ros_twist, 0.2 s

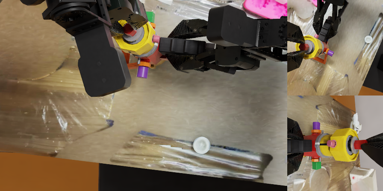R 302 -45 70, 7 86 -51, 99 -10 -2, 26. L 312 0 203, 0 1 -100, -30 95 1, 16. Camera 146 -210 901, 8 25 -96, 2 -97 -25

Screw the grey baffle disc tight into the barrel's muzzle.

right_twist: {linear: {x: -0.001, y: 0.004, z: 0.004}, angular: {x: 0.00, y: 0.00, z: 0.00}}
right_gripper: {position: 0.000}
left_twist: {linear: {x: 0.000, y: -0.006, z: -0.001}, angular: {x: 0.00, y: 0.01, z: -2.09}}
left_gripper: {position: 0.000}
